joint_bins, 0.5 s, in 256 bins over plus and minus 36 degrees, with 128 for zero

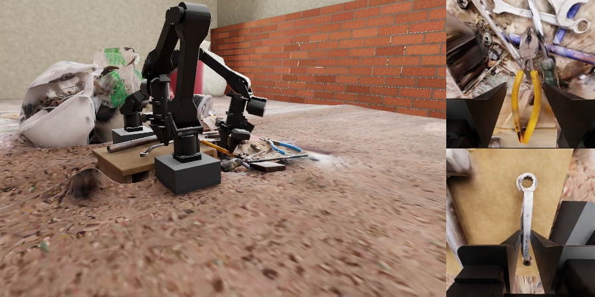R joints 90 72 33 -52 1 80, 1 -79 245, 2 -2 -100, 17 -98 3, 14. L joints -50 140 105 -66 3 -40, 256 -78 185, -18 12 -98, -17 -98 -8, 62. Camera -360 -952 480, 54 80 -27, 83 -56 0

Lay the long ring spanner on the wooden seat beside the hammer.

128 130 126 132 128 128 0 128 131 125 133 128 128 185
